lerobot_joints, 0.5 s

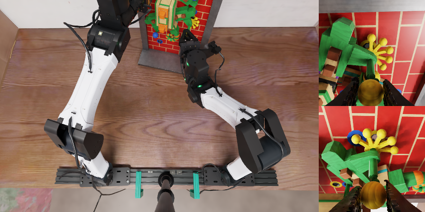R joints 28 98 59 37 22 88, 493 -75 275, 100 7 -4, -3 -7 -100, 23. L joints -20 105 114 -9 7 -89, 530 50 484, 91 -42 0, -2 -3 100, 23. Camera 0 21 873, 34 1 -94, 0 -100 -1
{"right_j1.pos": 27.7, "right_j2.pos": 98.3, "right_j3.pos": 59.3, "right_j4.pos": 37.4, "right_j5.pos": 21.8, "right_j6.pos": 87.6, "right_grip.pos": 25, "left_j1.pos": -19.9, "left_j2.pos": 104.7, "left_j3.pos": 113.8, "left_j4.pos": -9.2, "left_j5.pos": 6.8, "left_j6.pos": -89.3, "left_grip.pos": 25}

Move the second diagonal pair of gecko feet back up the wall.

{"right_j1.pos": 26.8, "right_j2.pos": 100.4, "right_j3.pos": 60.7, "right_j4.pos": 36.9, "right_j5.pos": 21.8, "right_j6.pos": 87.6, "right_grip.pos": 13, "left_j1.pos": -20.2, "left_j2.pos": 106.5, "left_j3.pos": 115.4, "left_j4.pos": -8.6, "left_j5.pos": 7.0, "left_j6.pos": -89.3, "left_grip.pos": 13}
